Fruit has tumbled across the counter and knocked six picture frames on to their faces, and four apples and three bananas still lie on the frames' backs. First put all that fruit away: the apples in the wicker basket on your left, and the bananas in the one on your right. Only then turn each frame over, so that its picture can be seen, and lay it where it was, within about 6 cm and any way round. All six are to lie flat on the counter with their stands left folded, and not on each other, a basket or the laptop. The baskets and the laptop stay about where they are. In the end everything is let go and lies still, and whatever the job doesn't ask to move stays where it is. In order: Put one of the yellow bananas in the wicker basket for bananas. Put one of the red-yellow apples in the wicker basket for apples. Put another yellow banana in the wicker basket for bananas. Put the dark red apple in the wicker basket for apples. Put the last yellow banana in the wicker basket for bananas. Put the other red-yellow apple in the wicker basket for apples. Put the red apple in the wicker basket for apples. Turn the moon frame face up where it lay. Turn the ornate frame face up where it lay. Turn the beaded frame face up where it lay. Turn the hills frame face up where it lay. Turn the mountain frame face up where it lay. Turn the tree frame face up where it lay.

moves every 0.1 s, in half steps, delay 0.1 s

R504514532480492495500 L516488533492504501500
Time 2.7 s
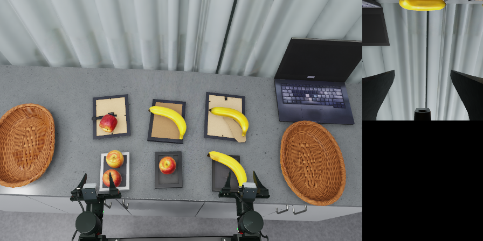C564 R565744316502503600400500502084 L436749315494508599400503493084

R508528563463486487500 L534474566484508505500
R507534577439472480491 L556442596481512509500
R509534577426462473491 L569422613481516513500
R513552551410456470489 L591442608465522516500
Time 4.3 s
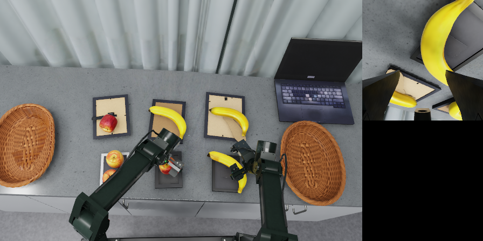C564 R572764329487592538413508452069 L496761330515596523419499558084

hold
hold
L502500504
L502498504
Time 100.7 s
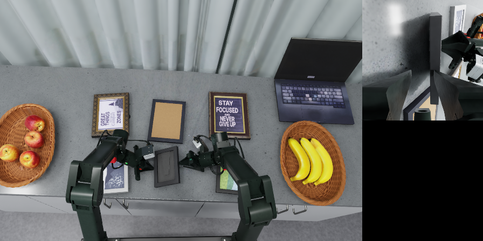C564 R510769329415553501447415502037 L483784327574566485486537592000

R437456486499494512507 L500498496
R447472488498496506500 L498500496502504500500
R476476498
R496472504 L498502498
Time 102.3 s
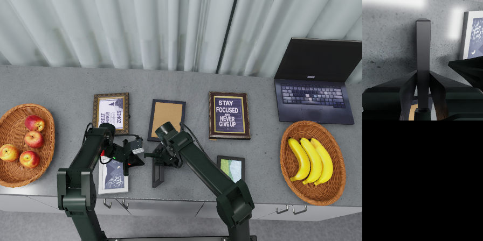C564 R491763326467594499406467497016 L468767329574566487485534593000

R504498502500502498493 L404480491496506504500
R502498504 L465496488496506502500
R502498504 L503500490496506500500
R502500504 L502502494
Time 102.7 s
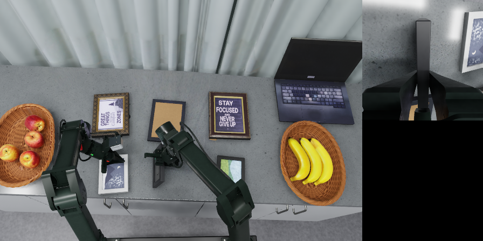C564 R492762326467594498406467497016 L456764328573566486486535593000

R502500504 L500502496
R502500504 L500502496
R502500504
R503486514512484497485
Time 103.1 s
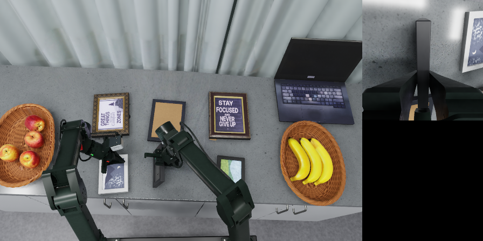C564 R492763326468595498405468497016 L456765328573566485487536592000

R504472524524468496490
R508462537540444495490
R513462543549428491490
R513468545555420492490
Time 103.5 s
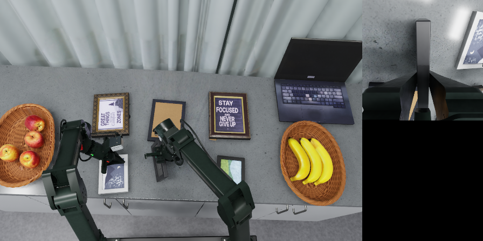C564 R494757332470595508410474465016 L456765328573566484487537592000

R511474545557418492490
R508482537559418492490
R506486532559416492490
R504490526559416494490
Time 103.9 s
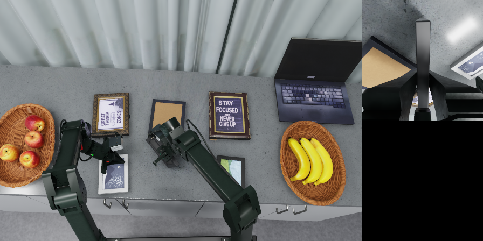C564 R497755338467591524438498421016 L456765328573566484487537592000

R503490520559416494490
R499494508558416496490
R496498500558416496490
R497504490558416496490
